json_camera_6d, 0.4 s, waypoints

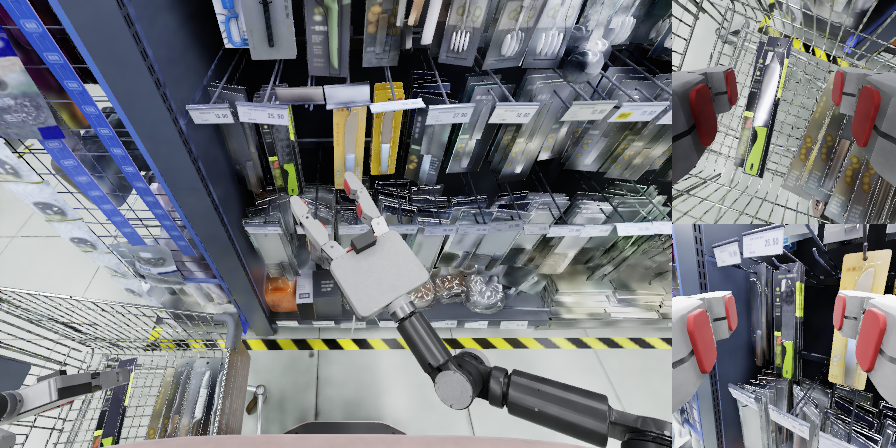R -28 -67 659, -50 -76 41, 86 -41 30, 106. L -582 396 778, -14 35 93, 94 -26 24, 106. Base. Camera 1458, -2 -64 -77
{"right": {"position": [-0.028, -0.067, 0.659], "rotation": [0.063, -0.505, -0.861, 0.863, -0.406, 0.300], "gripper": 0.106}, "left": {"position": [-0.582, 0.396, 0.778], "rotation": [-0.321, -0.901, 0.293, 0.937, -0.257, 0.236], "gripper": 0.106}, "base": [0.000, 0.000, 0.000]}

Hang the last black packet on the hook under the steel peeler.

{"right": {"position": [-0.028, -0.063, 0.662], "rotation": [0.063, -0.505, -0.861, 0.863, -0.406, 0.300], "gripper": 0.106}, "left": {"position": [-0.639, 0.392, 0.790], "rotation": [-0.272, -0.894, 0.356, 0.960, -0.224, 0.169], "gripper": 0.106}, "base": [0.000, 0.000, -0.001]}
